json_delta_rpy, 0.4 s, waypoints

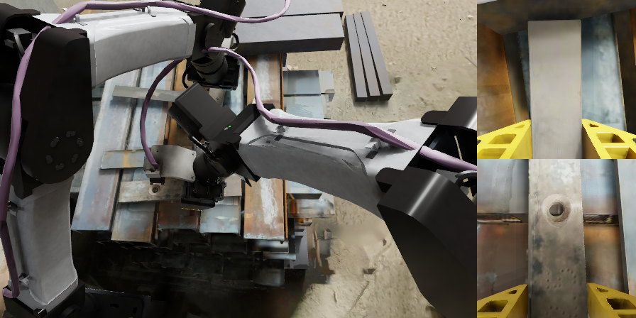R 228 138 16, -9 53 -84, 99 14 -2, 40. L 474 115 14, 39 1 -92, -3 -100 -2, 31. Camera 52 -2 554, 41 9 -91, 11 -99 -5

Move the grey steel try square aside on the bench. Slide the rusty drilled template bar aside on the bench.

{"right": {"position": {"x": -37.4, "y": -3.2, "z": 35.1}, "rotation": {"roll": 0.5, "pitch": -0.1, "yaw": -1.1}, "grip": 0.00}, "left": {"position": {"x": -3.6, "y": -6.6, "z": 39.6}, "rotation": {"roll": -0.7, "pitch": 0.2, "yaw": -10.3}, "grip": 0.00}}
